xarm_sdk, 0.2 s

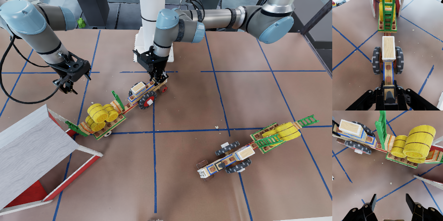R 423 -321 170, 0 1 -100, 86 -52 0, 84. L 357 -3 103, 17 -19 -97, -76 -65 0, 32. Camera 803 5 700, -42 7 -90, 6 100 5
right.set_servo_cartesian([422.9, -320.7, 170.4, -179.8, -0.4, 58.9])
right.set_gripper_position(814)
left.set_servo_cartesian([356.8, -2.9, 103.0, -180.0, -14.8, -49.5])
left.set_gripper_position(312)

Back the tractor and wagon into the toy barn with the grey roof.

right.set_servo_cartesian([422.7, -320.8, 170.2, -179.8, -0.3, 58.8])
right.set_gripper_position(819)
left.set_servo_cartesian([383.1, -41.8, 103.1, -180.0, -14.7, -48.2])
left.set_gripper_position(214)
